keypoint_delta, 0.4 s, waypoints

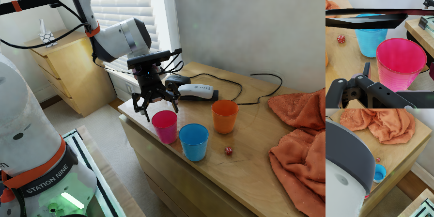R -57 362 413, 27 44 -86, -95 -3 -31, 89. Camera 438, -10 62 78, 99 16 0

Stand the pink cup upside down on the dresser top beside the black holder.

R507526477460501486534506515
